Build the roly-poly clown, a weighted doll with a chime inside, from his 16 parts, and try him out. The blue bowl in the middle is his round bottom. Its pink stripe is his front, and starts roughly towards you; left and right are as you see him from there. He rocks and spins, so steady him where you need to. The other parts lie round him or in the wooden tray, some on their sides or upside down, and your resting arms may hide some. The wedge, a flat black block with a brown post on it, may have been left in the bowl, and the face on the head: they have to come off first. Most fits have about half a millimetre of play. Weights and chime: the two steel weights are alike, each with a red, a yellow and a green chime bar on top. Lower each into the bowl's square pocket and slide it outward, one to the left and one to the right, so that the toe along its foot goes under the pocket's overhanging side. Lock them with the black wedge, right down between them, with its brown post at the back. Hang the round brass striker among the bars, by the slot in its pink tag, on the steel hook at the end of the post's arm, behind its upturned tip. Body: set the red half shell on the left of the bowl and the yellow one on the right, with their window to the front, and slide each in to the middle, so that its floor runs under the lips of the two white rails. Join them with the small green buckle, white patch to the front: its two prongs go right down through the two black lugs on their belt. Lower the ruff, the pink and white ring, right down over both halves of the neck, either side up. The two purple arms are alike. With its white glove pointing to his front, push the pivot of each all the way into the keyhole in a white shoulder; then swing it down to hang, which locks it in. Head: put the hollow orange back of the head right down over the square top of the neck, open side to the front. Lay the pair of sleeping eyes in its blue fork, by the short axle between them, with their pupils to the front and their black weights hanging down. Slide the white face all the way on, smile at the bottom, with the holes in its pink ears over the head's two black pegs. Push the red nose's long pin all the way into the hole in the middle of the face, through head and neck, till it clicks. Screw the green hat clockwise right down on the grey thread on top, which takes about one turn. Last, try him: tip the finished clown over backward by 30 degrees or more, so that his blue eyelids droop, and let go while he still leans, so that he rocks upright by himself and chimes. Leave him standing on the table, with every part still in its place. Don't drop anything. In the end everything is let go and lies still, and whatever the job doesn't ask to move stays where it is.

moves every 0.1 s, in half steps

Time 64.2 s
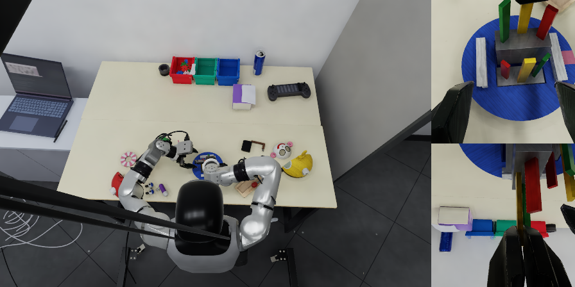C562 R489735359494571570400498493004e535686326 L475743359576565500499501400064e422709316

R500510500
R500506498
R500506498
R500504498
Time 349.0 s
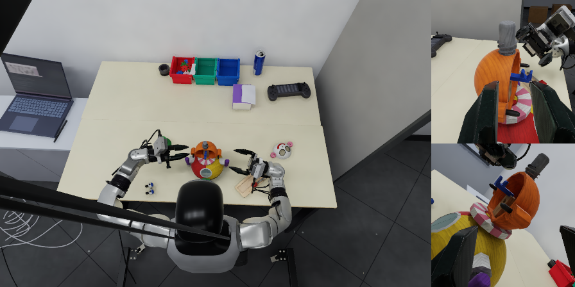C562 R508722350404480520528437573064e551728299 L469710353598511519518502402024e409702301

L455544476497502524500
L443552475496500528500
L443552475496500528500
L441554475496500528500
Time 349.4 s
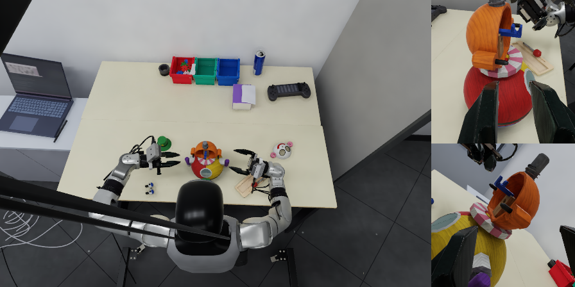C562 R508722350404480520528437573064e551728299 L460719349595527518518502402024e407698296

L441552475496500528500
L439554475496500528500
L437558475494500528500
L437558475494500528500
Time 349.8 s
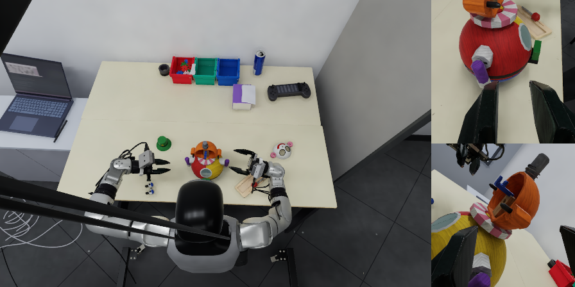C562 R508722350404480520528437573064e551728299 L449727345589542517518502402024e406695292

L436558473494500530500
L434558472494500530500
L434558472494500530500
L434558472494500530500
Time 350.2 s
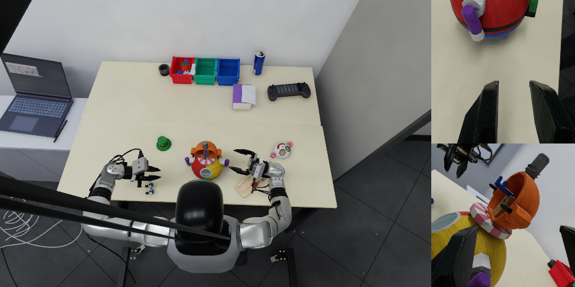C562 R508722350404480520528437573064e551728299 L438736340581557516518503402024e405694290

L432560472492500532500
L432560470492498530500
L430560470492498530500
L432556470492498530500
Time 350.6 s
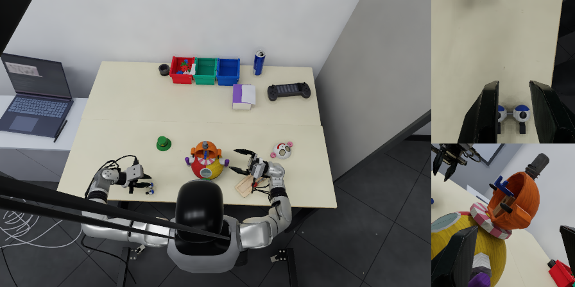C562 R508722350404480520528437573064e551728299 L428744336570570514518502402024e405694289

L440550473491500527500
L453544475491500523500
L459538478493498518500
L465534478493498514500
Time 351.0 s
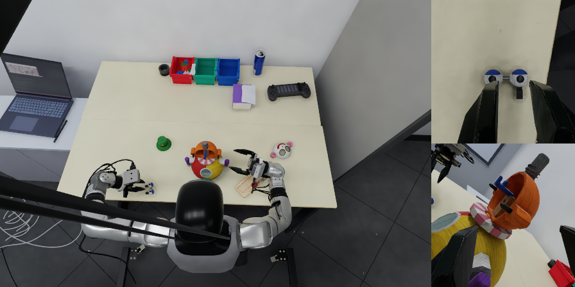C562 R508722350404480520528437573064e551728299 L420750334561578513517502402024e405694288

L469530480495498512500
L475526481495500510500
L477522483495500510500
L479520485494500508500
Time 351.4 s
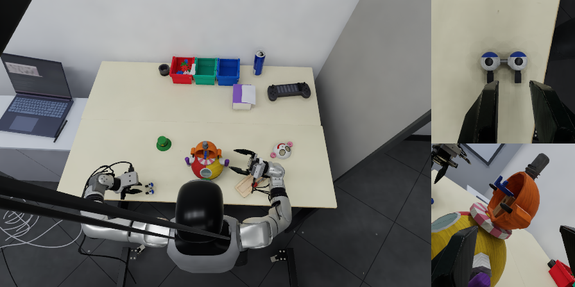C562 R508722350404480520528437573064e551728299 L417753332558581512517503402024e405695288

L479520485494498508500
L479522483492498508500
L483520483492498508500
L487516485494500506500
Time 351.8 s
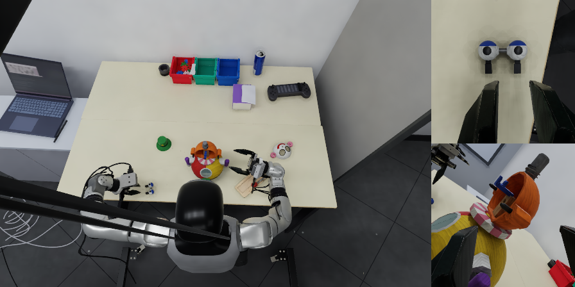C562 R508722350404480520528437573064e551728299 L415754332555583512518503402024e405696288

L489512487494500504500
L491510488494500502500
L491510488494498502500
L493508490
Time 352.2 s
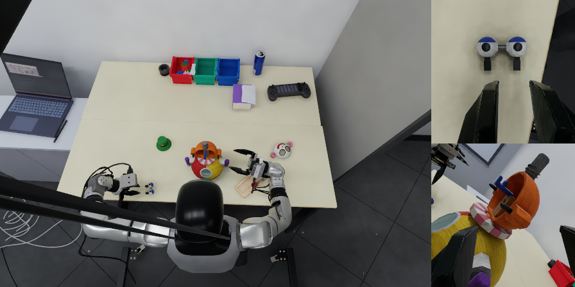C562 R508722350404480520528437573064e551728299 L414755331555583512518502402024e405696288

L495506490
L496504492
L498502496
hold
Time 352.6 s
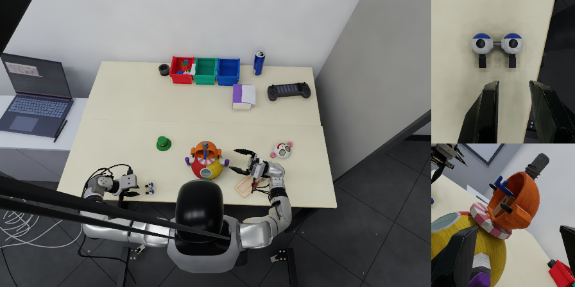C562 R508722350404480520528437573064e551728299 L414756330554584510518501402024e405696288

hold
hold
hold
L510516501500500504500
L518528503500500508500
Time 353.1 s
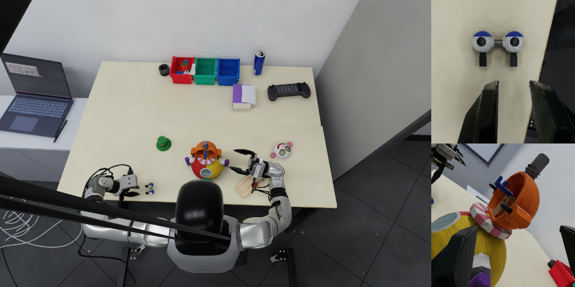C562 R508722350404480520528437573064e551728299 L415757330552584511519501402024e405696288

L524532503501500510500
L520528503500500508500
L516524503
L512520503
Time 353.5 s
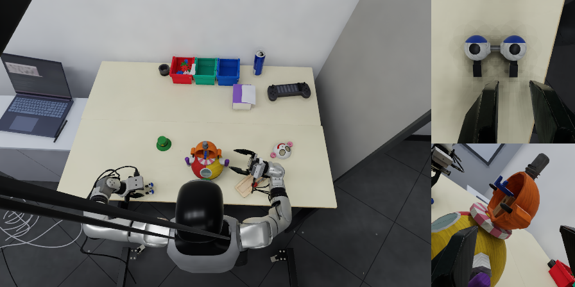C562 R508722350404480520528437573064e551728299 L417762331548587511519502402024e405697288

L514516503
L514514505
L514514505
L514514505
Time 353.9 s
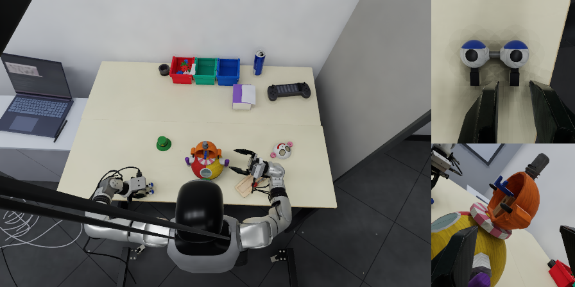C562 R508722350404480520528437573064e551728299 L419764331548587511519502402024e405698288

L512510503
L508506504
L506502504
L506500504
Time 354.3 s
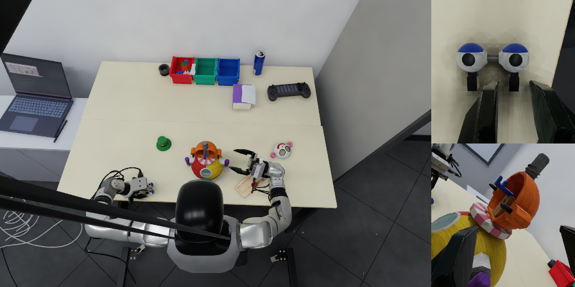C562 R508722350404480520528437573064e551728299 L420766331548587511519502402024e405699289

L506500504
L506500504
L504500502
hold
hold
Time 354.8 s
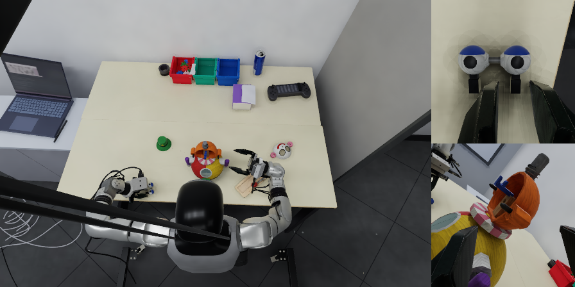C562 R508722350404480520528437573064e551728299 L420766331549587511519502402024e405699289

L502500500500500500476
L502500500500500500476
L500500500498500500491
L498500500498500500494
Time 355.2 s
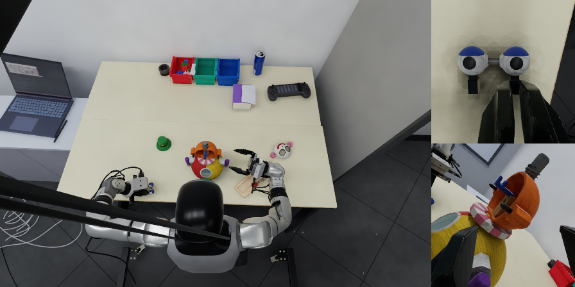C562 R508722350404480520528437573064e551728299 L420766331549587511518502402007e405699289

L498500500500500500494
L498500500500500500494
L500482500
L498464498
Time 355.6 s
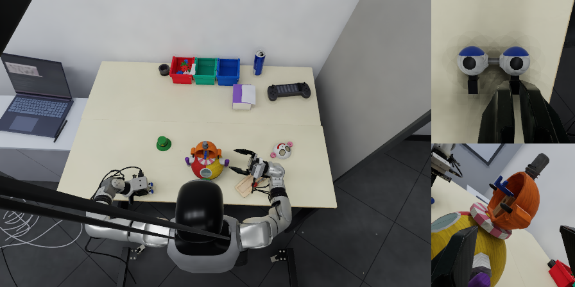C562 R508722350404480520528437573064e551728299 L419764331548587511518502402007e405698289

L502452500
L506448502
L506466504
L506484504
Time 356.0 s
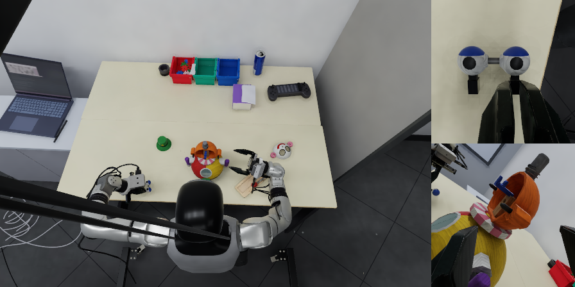C562 R508722350404480520528437573064e551728299 L419757331548587510518502402007e405692288

L504496504
L504496504
L504496504
L504496504
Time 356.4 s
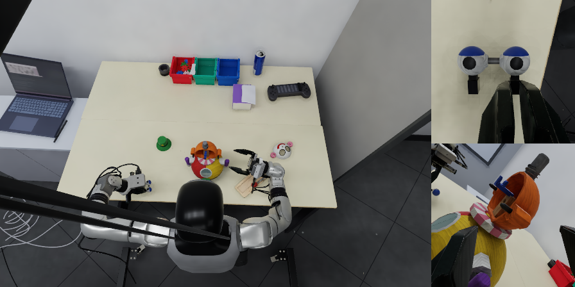C562 R508722350404480520528437573064e551728299 L420757331548587511518502402007e405692288

L502498502
hold
hold
hold
R496486502499502488507 L514490505510494491494
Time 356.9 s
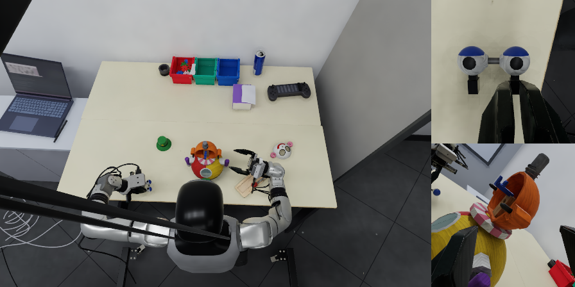C562 R509721351404481521528437572065e552727298 L420757331549586511519502402007e405692287

R490474503499504476507 L527480509517490483494
R478468499496504464500 L541468514525486475494
R470466496494506460500 L549462519530484470494
R468468494492506458500 L553460519532482470494
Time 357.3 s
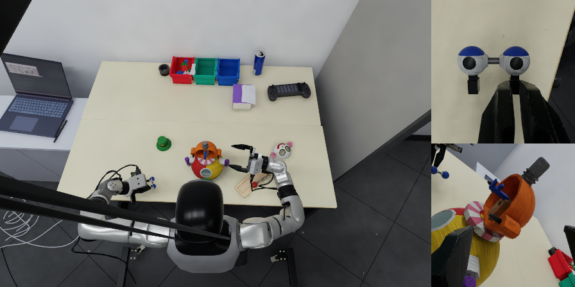C562 R506715351403502524516433572070e560719296 L426752333558576528529513405007e405688286

R466472492492506458500 L553460517530482468494
R463478490492506460500 L551460515530482468494
R465484488492506458500 L549462515530480468494
R463492482492504458500 L549462513530480468494
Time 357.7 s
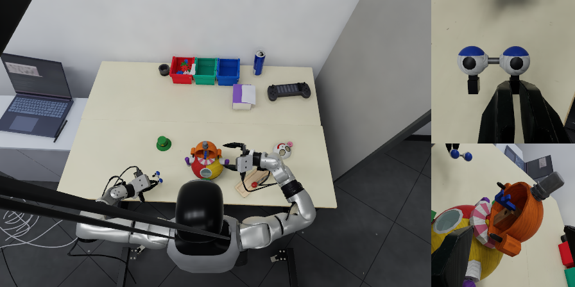C562 R500710348407528525500433574070e564708298 L435745336566557548543524413007e406686285

R463498480492504458500 L549462511530482468494
R461506476490504458500 L549464509528482470494
R461510474488504459500 L550466505528484470494
R458518470486502457500 L550466505528484468494
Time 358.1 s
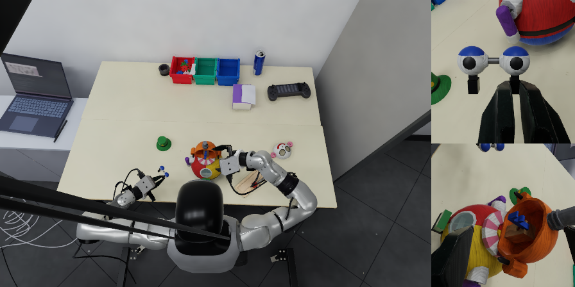C562 R491709343418552524482437575070e563699304 L443739340567534566558530425007e405689284

R458524468486500457500 L550466505528484468494
R456530468486500457500 L548466503528486470494
R456534468488500457500 L550466503529486472494
R454536468488496457500 L550464505529486472494
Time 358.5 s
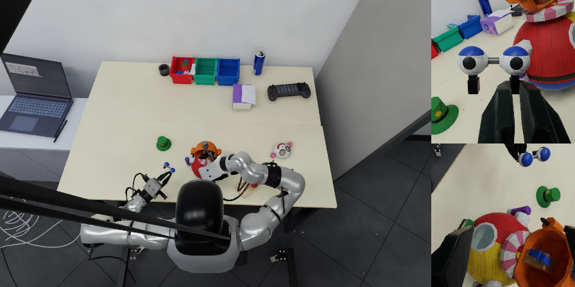C562 R481712336433572517462447576070e552691316 L451733342563509577572530438007e404698282

R456534470490494456500 L550466505529486472494
R455530474492492458500 L550462505531486472494
R453526481496492460500 L552462505531486474494
R453522489498488464500 L548464503529488476494
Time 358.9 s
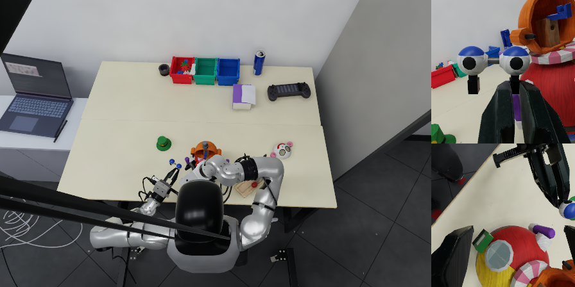C562 R472717328453588508441462572070e535683325 L459727344553484583584526452007e406711281

R454516496502484466500 L544466502527488479494
R457502516508480472500 L530478496517494489494
R459492526511476473500 L518488495510500497494
R473480550513476477500 L510494493
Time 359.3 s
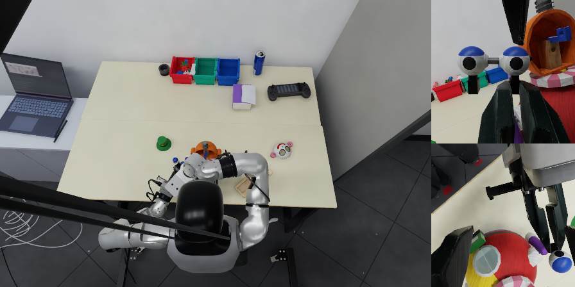C562 R465718328471595505425474560070e523677325 L463724345547474584588524459007e409718281

R481474557515478483500 L510494493
R489472557513482489500 L510494493
R494476546512486493500 L510492493
R498478540510492495500 L508494494
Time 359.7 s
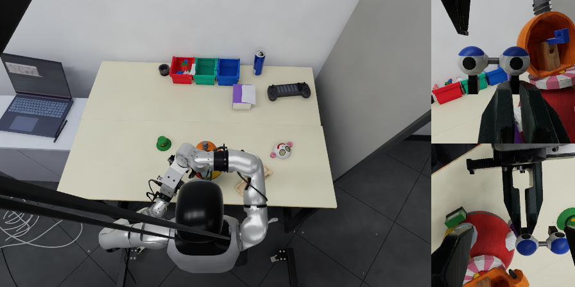C562 R463715336477597508416476549070e519674324 L463724345548473583587525458007e409718281

R500480536508494498500e493482490 L506496496
R498480530506496498500e493480490 L504500496
R499484524504496500500
R499488520
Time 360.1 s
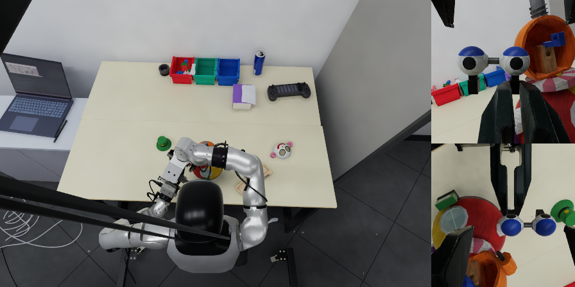C562 R463713340479597510414477545070e517672323 L464723344548472583587525458007e409718281

R499488520504498500500
R499486522504498500500
R499486518e493484490
R499488516e495482490
